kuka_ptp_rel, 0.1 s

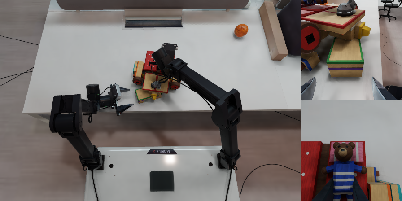R joints 39 122 104 -38 30 37, 474 -39 117, 67 -9 -73, -14 -99 -1, 28. L joints 3 105 33 24 71 48, 314 157 41, 26 -93 -26, -96 -27 0, 82. Camera -42 57 907, 36 -1 -93, -1 -100 1

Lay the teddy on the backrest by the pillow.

R: PTP_REL {A1 0.03, A2 -0.02, A3 -0.38, A4 0.33, A5 0.00, A6 0.01}
R: GRIP(0.0)
L: GRIP(82.6)
